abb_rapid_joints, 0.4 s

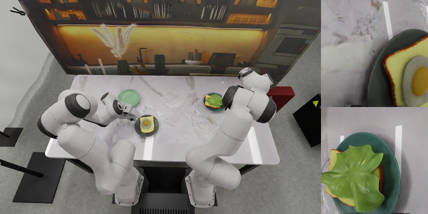R joints -31 40 -3 -96 35 113 -9, 556 -496 107, 5 55 -83, 0 -83 -56, 22. L joints 70 32 -53 -147 -3 149 80, 396 233 59, -13 -51 -85, -21 -82 53, 17. Camera -199 -8 1183, 53 3 -85, 2 -100 -2
T_ROB_R: MoveAbsJ [-31.0,40.1,-3.2,-95.9,34.7,113.4,-8.7], vmax, fine, tool0;
T_ROB_R: g_MoveTo 21.6;
T_ROB_L: MoveAbsJ [69.5,32.5,-52.6,-146.6,-2.9,149.5,79.7], vmax, fine, tool0;
T_ROB_L: g_MoveTo 16.7;

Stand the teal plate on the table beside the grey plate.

T_ROB_R: MoveAbsJ [-30.2,40.2,-4.5,-95.9,32.0,113.2,-7.7], vmax, fine, tool0;
T_ROB_R: g_MoveTo 22.2;
T_ROB_L: MoveAbsJ [75.0,27.8,-58.6,-147.7,-5.9,145.2,81.5], vmax, fine, tool0;
T_ROB_L: g_MoveTo 18.0;
